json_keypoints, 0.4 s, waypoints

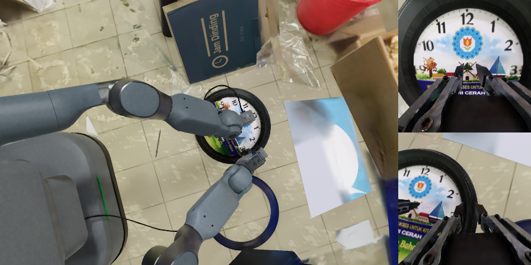R 664 -18 41, 46 19 -87, 37 -93 -1, 25. L 620 120 38, 24 3 -97, 11 -99 0, 28. Camera 431 51 1138, 2 8 -100, 96 -29 0
{"right": {"points": [608.4, -40.6, 144.6, 655.4, 3.3, 40.7, 672.3, -38.7, 40.5]}, "left": {"points": [591.1, 116.7, 154.1, 622.5, 96.3, 37.6, 617.1, 143.9, 37.7]}}

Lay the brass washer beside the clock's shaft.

{"right": {"points": [608.5, -40.6, 144.6, 660.0, -8.3, 40.7, 667.6, -26.8, 40.6]}, "left": {"points": [563.3, 94.9, 169.6, 594.5, 73.9, 53.1, 588.7, 121.8, 52.9]}}
